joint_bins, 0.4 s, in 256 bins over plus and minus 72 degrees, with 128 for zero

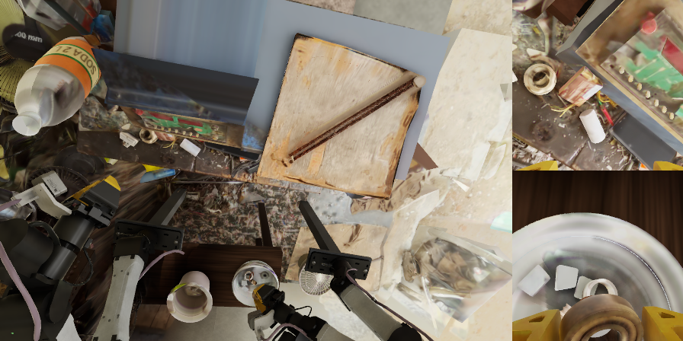R joints 136 77 19 5 30 20, -142 -63 106, -4 71 -70, 97 21 15, 36. L joints 17 57 71 -68 16 -30, 242 337 351, 63 -9 -77, 50 -72 49, 41. Camera 446 83 907, -21 -8 -97, 18 -98 4

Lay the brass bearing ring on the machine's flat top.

132 107 130 91 120 131 0 128 128 128 128 128 128 113
